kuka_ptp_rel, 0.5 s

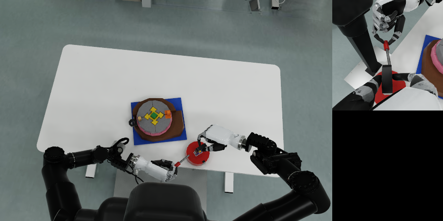R joints 99 -55 -49 92 -60 -13 43, 313 -160 145, -43 61 -67, 82 57 -1, 14, tips 11 130 186, 14 167 205, -4 127 155, -24 136 149, -45 144 144. L joints -51 23 0 -85 -139 44 27, 239 -65 79, 25 -73 -64, -64 -62 45, 13, tips 16 112 199, 12 161 213, 23 124 157, 41 135 149, 59 146 140. Camera 66 -23 1223, 34 1 -94, 9 -100 2

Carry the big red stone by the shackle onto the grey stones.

R: PTP_REL {A1 -4.45, A2 1.92, A3 0.30, A4 -1.22, A5 1.78, A6 -2.79, A7 -0.97}
R: GRIP(0.0)
L: PTP_REL {A1 -4.72, A2 0.87, A3 0.97, A4 -5.48, A5 -1.31, A6 -5.39, A7 -10.25}
L: GRIP(0.0)
